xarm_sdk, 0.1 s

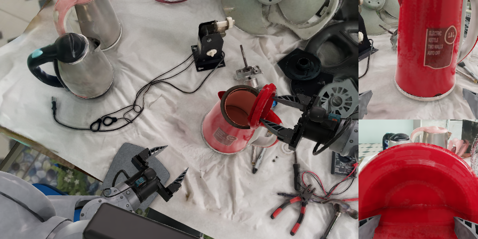R 399 -127 285, 19 93 -32, 98 -20 1, 60. L 228 55 157, 83 -42 -35, -45 -89 0, 82. Camera 97 -5 942, 30 11 -95, 34 -94 0
right.set_servo_cartesian([399.2, -127.2, 285.1, 179.1, -71.4, 79.4])
right.set_gripper_position(619)
left.set_servo_cartesian([228.4, 55.3, 156.7, 179.3, -69.3, -26.1])
left.set_gripper_position(844)

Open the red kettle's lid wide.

right.set_servo_cartesian([388.0, -130.5, 282.6, 178.9, -76.1, 71.0])
right.set_gripper_position(551)
left.set_servo_cartesian([228.2, 55.3, 156.6, 179.1, -69.3, -26.0])
left.set_gripper_position(850)
